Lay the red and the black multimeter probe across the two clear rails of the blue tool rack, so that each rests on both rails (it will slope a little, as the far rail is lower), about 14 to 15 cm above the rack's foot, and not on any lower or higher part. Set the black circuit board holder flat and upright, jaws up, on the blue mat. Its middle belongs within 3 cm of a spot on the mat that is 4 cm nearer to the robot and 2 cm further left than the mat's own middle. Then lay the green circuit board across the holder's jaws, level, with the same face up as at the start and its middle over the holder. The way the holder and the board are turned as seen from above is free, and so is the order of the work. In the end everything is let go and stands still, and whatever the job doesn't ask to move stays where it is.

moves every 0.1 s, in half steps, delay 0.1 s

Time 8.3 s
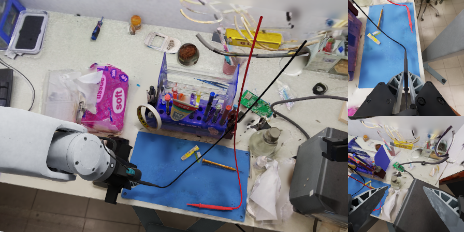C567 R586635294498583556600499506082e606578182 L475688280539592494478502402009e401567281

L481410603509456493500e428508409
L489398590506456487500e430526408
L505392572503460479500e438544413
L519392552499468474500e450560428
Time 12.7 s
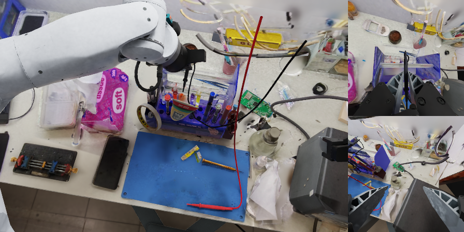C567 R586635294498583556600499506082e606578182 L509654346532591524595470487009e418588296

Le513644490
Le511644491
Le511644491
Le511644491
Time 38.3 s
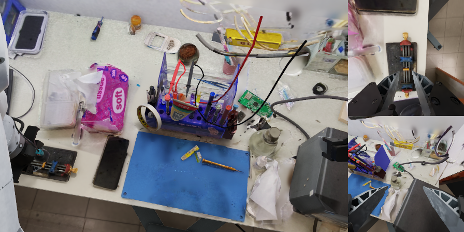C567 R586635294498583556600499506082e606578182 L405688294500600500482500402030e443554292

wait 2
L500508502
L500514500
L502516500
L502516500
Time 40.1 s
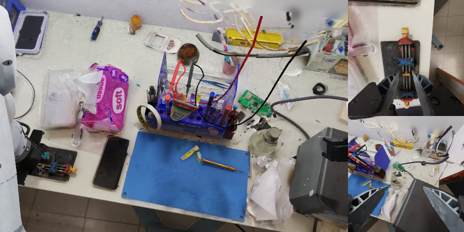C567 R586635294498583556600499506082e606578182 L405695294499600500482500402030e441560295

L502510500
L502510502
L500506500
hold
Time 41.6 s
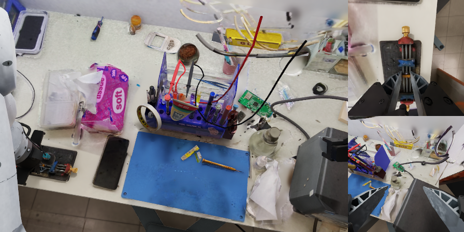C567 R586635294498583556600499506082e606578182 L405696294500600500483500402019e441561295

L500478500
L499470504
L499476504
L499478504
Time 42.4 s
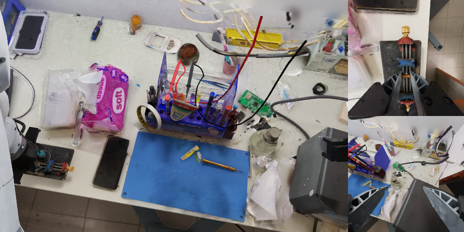C567 R586635294498583556600499506082e606578182 L406690293500600500483500401019e443555292

L499498504
L499498504
L498498502
L500498502
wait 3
L506500503e500498498
L530502512e503492496
L561506522504500498490e509484491
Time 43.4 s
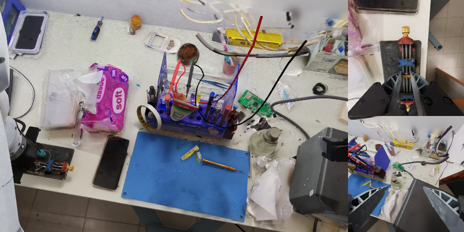C567 R586635294498583556600499506082e606578182 L406689294500600500483500401019e443555292

L592504528506502497490e512476486
L614498524504500498490e516468480
L635488515e519464475
L641478500498502496490e520460471
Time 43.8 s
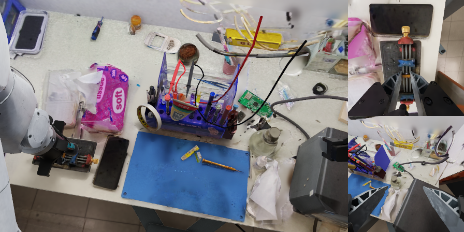C567 R586635294498583556600499506082e606578182 L425689299500600503485503401019e446549289

L643470482494502499490e520460467
L635462466492504501490e520460465
L624456448488506502490e519462463
L603454436487506506490e517466463
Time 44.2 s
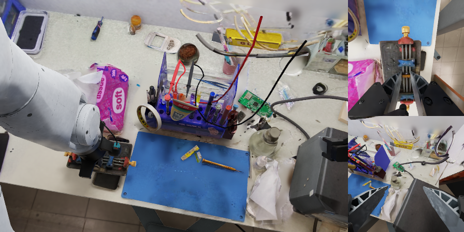C567 R586635294498583556600499506082e606578182 L452683294498600497485497401019e450541282

L582454433489506507490e516470466
L560460436491506505490e512474468
L540470448491506505490e509482477
L522482467495504505490e506490487
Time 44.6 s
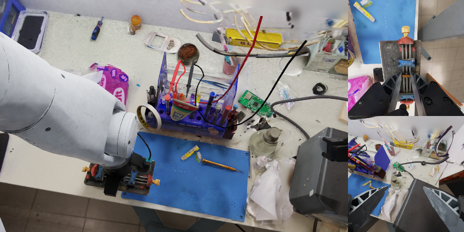C567 R586635294498583556600499506082e606578182 L466674280493599488483487402019e453536276

L511492489e501496494
L504498498
hold
hold
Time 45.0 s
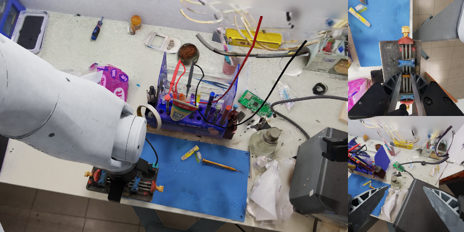C567 R586635294498583556600499506082e606578182 L468673278492599487482486403019e454535275

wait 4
L517510508504500499490e511508509
L565534522512502496490e547530524
L622562523517504492490e586558539
L657578494515506490490e604578541
L652574460509504489490e597582532
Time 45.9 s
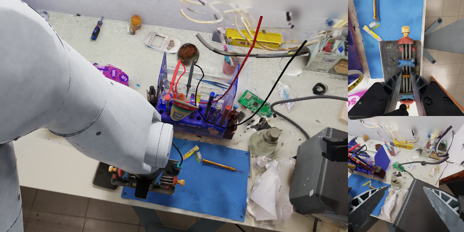C567 R586635294498583556600499506082e606578182 L482679282495600496482495402019e462540279

L609550452503504492490e565560516
L545522472e529526506
L509506493
hold
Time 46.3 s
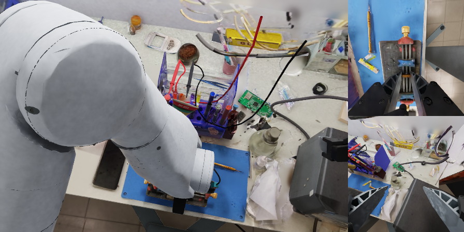C567 R586635294498583556600499506082e606578182 L504690276500600500480500402019e476552283

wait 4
L500504502
L500508500
L500510500e484518520
L500510500e479522525
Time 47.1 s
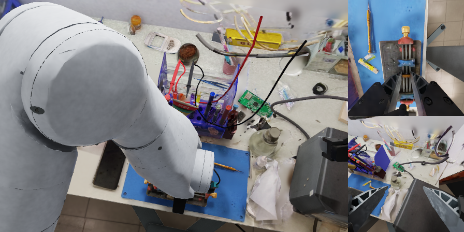C567 R586635294498583556600499506082e606578182 L504690276500600500480500402019e476553283

L504510498
L504508498
L502508500
L500508500e486516516
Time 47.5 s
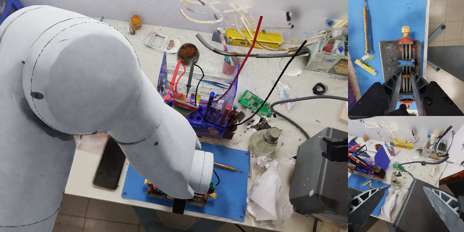C567 R586635294498583556600499506082e606578182 L504693276500600500480500402019e474557287

L500508500e484516518
L502506498
L504506499
L502508502
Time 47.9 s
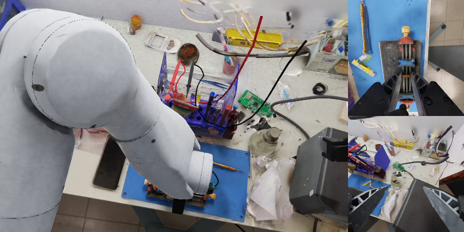C567 R586635294498583556600499506082e606578182 L503694276500600500480500402019e473559289

L500508502
L500508500e489514511
L500504500e489512511
hold
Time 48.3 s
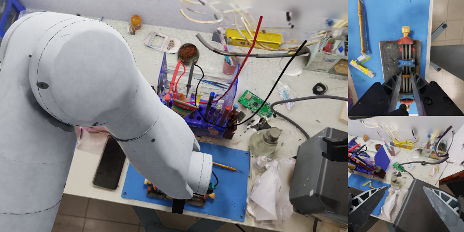C567 R586635294498583556600499506082e606578182 L503696276499600501480501402019e472561290

hold
hold
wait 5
L500500500500500500515
L500500500500500500515
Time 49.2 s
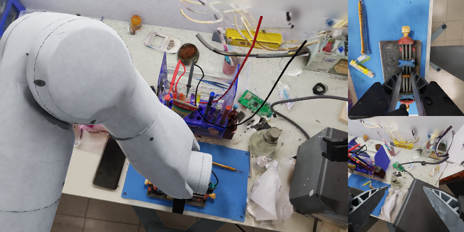C567 R586635294498583556600499506082e606578182 L504696276500600500480500402021e471562291

L500500500500500500510
hold
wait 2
L500488500
L500476500
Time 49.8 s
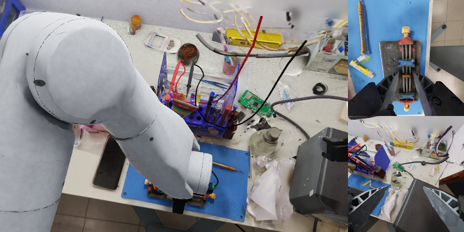C567 R586635294498583556600499506082e606578182 L504695276500600500480500402032e471561291

L500472500
L500472500
L500482500
L498480500
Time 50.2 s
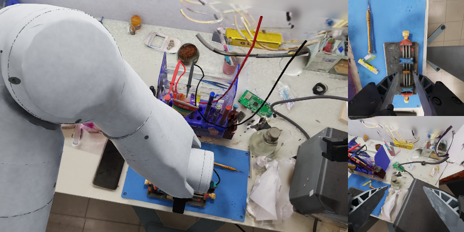C567 R586635294498583556600499506082e606578182 L504690276500600500480500402032e469557289

L498474498
L500470500
L500478500
L500490500
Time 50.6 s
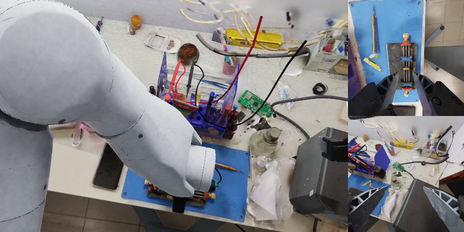C567 R586635294498583556600499506082e606578182 L504685276500600500480500402032e467553288

hold
hold
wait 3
L486496516500498500500e488494500
L453484558504490501500e461476497
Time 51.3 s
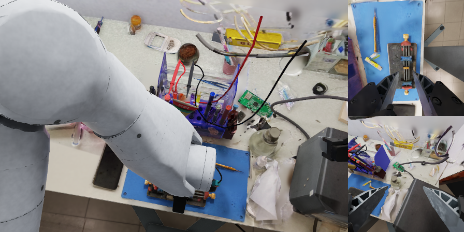C567 R586635294498583556600499506082e606578182 L503685276500600500480500402032e465551287

L409466607511480505500e426458489
L371450628513472504500e394448477
L344440617508466503500e374446464
L333440584502464500500e365454451
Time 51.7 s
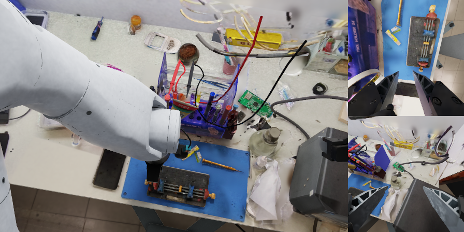C567 R586635294498583556600499506082e606578182 L483677296497600505494505400032e450544284

L343450547499466496500e368468444
L371464513495470495500e384482444
L406478490493476493500e409494453
L446490489495486495500e444500469
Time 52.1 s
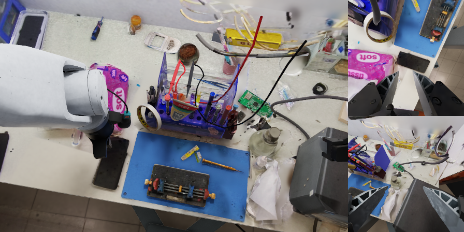C567 R586635294498583556600499506082e606578182 L454668304498600502515502401032e426538274

L481496494498494496500e476502487
L496500501
hold
hold
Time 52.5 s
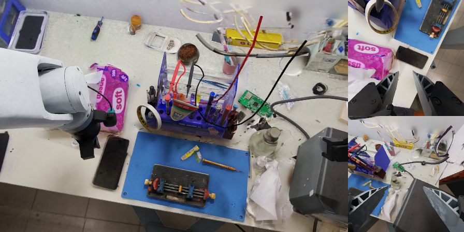C567 R586635294498583556600499506082e606578182 L449667303500600500519500402032e420538271

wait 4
R501500504e502502502
R500500516502496502500e507510511
R498504533507492505500e513520523
R496506549509490507500e518528534
R494508563509486507500e522536548
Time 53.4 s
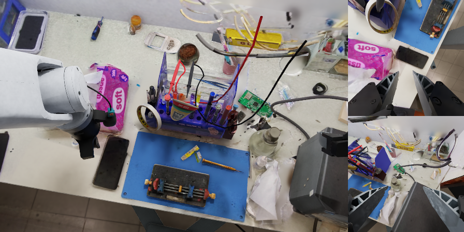C567 R587636299494581558600500510082e608580185 L449667303500600500519500402032e420538271

R489514572509482507500e524542561
R482522579507480505500e523544572
R475528584506476503500e519544582
R466536583504472501500e514542589
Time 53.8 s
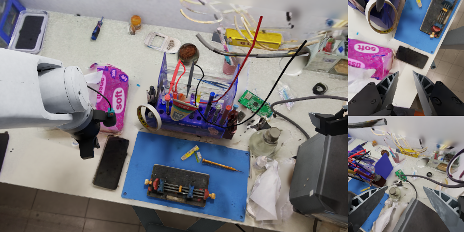C567 R585640313484578560597502523082e612588198 L449667303500600500519500402032e420538271

R462542582502470500500e506538596
R453550577498470496500e499536603
R448558569493468491500e491530606
R448558565492466487500e486522607
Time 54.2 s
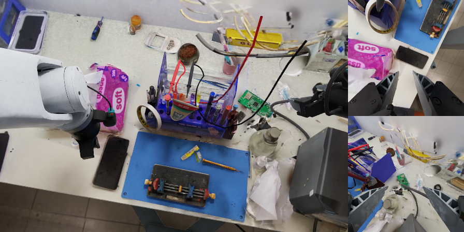C567 R580649327475578557592500540082e614595214 L449667303500600500519500402032e420538271

R451556557490466485500e479516602
R454552548490468483500e472510596
R461546541490472481500e469504587
R468540534489474479500e468500577
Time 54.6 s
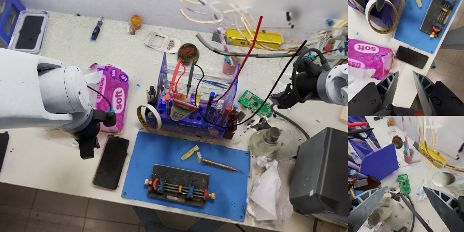C567 R571663338473586542577493563082e609599235 L449667303500600500519500402032e420538271

R476530529491478481500e468498567
R481522523492482485500e472496552
R488514516494486487500e479496539
R491506511497492492500e487496524
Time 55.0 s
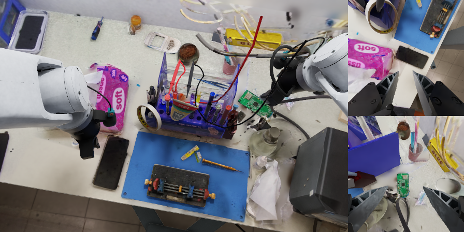C567 R567669343480592533566488574082e604599247 L449667303500600500519500402032e420538271

R495502505e493498511
hold
hold
hold
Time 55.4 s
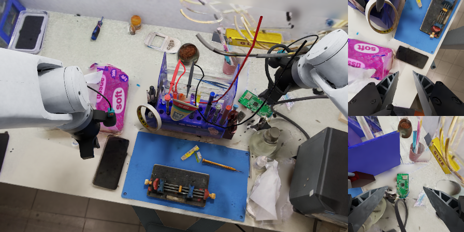C567 R567670343481593531564488576082e602598250 L449667303500600500519500402032e420538271

hold
R498510500496500497500
R500522500491500493500
R498524500491500493500
R498524500491500493500
R500526498489500493500
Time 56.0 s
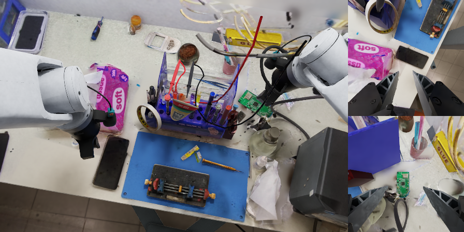C567 R567674343485595526564489576082e600599253 L449667303500600500519500402032e420538271

R500528498489500493500
R498528500489500493500
R498526500489500493500e476490529
R498526500489500491495e474488530
